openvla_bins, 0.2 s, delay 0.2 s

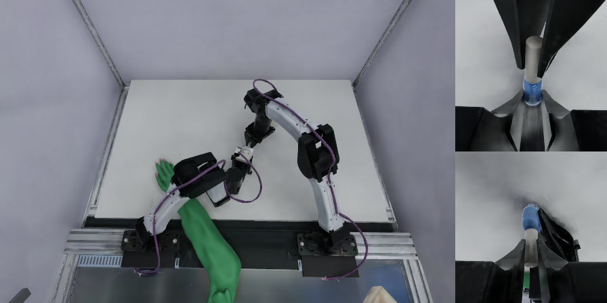R 94 -27 1020, -4 47 88, 63 69 -35, 16. L 84 7 1054, 36 -80 48, 93 30 -19, 21. Camera 945, -2 -50 -87

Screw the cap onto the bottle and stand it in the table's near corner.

129 131 127 126 145 161 0 129 128 127 129 127 131 0
